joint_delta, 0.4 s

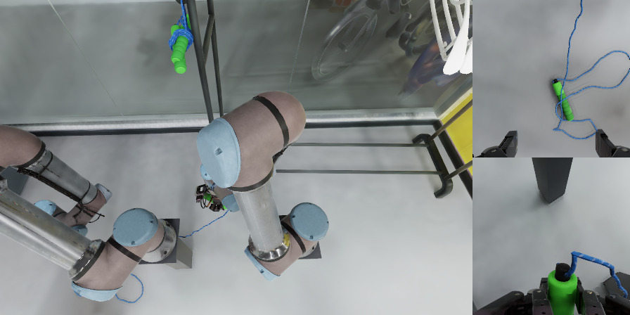R joints 125 -66 148 -165 -92 -19, 169 13 451, -7 -9 -99, -82 58 1, 32. L joints 147 -42 139 -190 -84 -50, 78 675 366, -6 12 -99, -95 -30 2, 87. Camera -196 -41 1506, 50 -1 -87, -3 -100 -1

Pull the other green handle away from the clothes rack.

R423390535576489438468 L500500500500500500501
